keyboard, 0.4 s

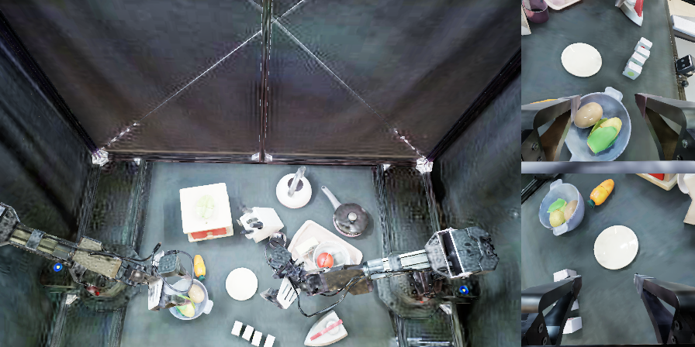R 46 1112 188, -65 76 8, 50 35 79, 60. L -187 1090 173, 74 66 -13, 7 -26 -96, 60. Camera 1238, 1 90 44, 100 -1 0

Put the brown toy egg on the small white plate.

R> d39 r12 w2 j1 L> a11 f23 s2 i2 q4 j12
